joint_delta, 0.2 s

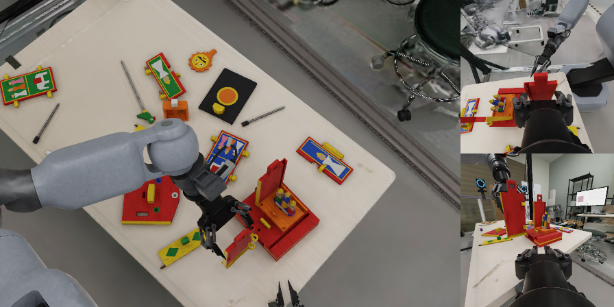R joints -59 64 -23 85 17 13 -12, 378 114 43, 55 81 -21, 83 -56 -1, 20. L joints 64 -25 -19 -106 -9 12 70, 344 230 149, 3 -58 -81, -100 -1 -3, 80. Camera 106 -6 1335, 28 31 -91, 74 -67 0

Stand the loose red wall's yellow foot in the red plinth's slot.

R500500500500500500500499 L436458558537495488520485
